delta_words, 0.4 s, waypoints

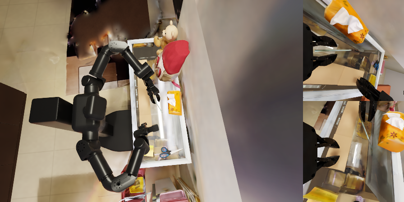R -51 1308 159, 12 95 30, 29 26 -92, 31. L 39 1302 388, 30 80 -51, -86 0 -51, 30. Camera 1356, 0 96 29, 100 0 0

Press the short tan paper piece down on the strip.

done
